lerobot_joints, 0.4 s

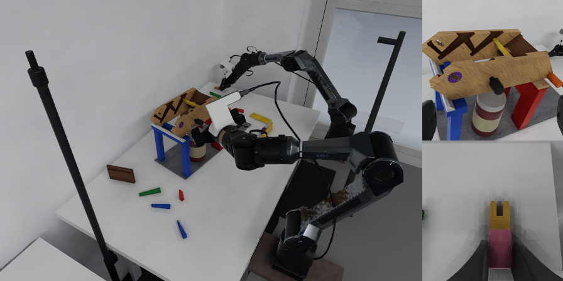R joints -17 144 -116 21 34 -32, 597 -440 17, 59 1 -81, 0 -100 -1, 15. L joints 15 61 -43 -82 53 81, 309 201 294, 75 -59 -29, -55 -81 21, 88. Camera -27 787 775, 38 -68 -63, -87 -49 0
{"right_j1.pos": -17.3, "right_j2.pos": 143.8, "right_j3.pos": -115.8, "right_j4.pos": 21.2, "right_j5.pos": 33.7, "right_j6.pos": -32.2, "right_grip.pos": 17, "left_j1.pos": 14.7, "left_j2.pos": 61.4, "left_j3.pos": -42.9, "left_j4.pos": -81.7, "left_j5.pos": 52.7, "left_j6.pos": 80.7, "left_grip.pos": 100}

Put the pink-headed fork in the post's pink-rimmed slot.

{"right_j1.pos": -17.4, "right_j2.pos": 142.4, "right_j3.pos": -116.7, "right_j4.pos": 20.6, "right_j5.pos": 36.1, "right_j6.pos": -31.7, "right_grip.pos": 0, "left_j1.pos": 14.7, "left_j2.pos": 61.4, "left_j3.pos": -42.9, "left_j4.pos": -81.7, "left_j5.pos": 52.7, "left_j6.pos": 80.7, "left_grip.pos": 100}
